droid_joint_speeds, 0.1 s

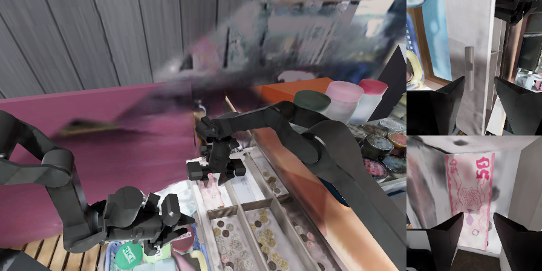R joints 40 152 113 -50 -9 21, 352 -63 -102, -9 14 -99, 32 -93 -16, 45. L joints -63 137 37 73 6 -88, 184 -4 -64, 31 -83 -46, 17 -43 89, 45. Camera -57 -70 454, 76 7 -64, 9 -100 0

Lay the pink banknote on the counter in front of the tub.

[0.03, -0.01, -0.04, 0.09, -0.06, 0.06, 0.48, 0.00, 0.00, 0.00, 0.00, 0.00, 0.00, 0.47]
